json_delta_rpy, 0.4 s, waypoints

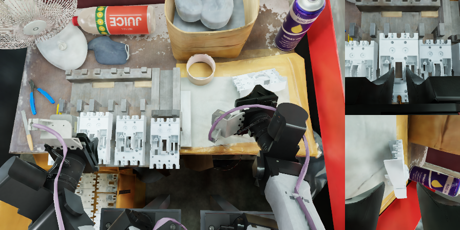R 344 -171 82, 80 24 -55, 56 2 83, 56. L 216 247 150, 83 -1 -56, 0 -100 2, 20. Camera 144 8 706, 23 7 -97, 1 -100 -7

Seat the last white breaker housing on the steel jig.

{"right": {"position": {"x": -1.1, "y": 2.5, "z": -2.0}, "rotation": {"roll": 0.7, "pitch": 0.2, "yaw": 0.7}, "grip": 0.64}, "left": {"position": {"x": 0.2, "y": 0.2, "z": 0.2}, "rotation": {"roll": 0.1, "pitch": -0.1, "yaw": 0.0}, "grip": 0.00}}
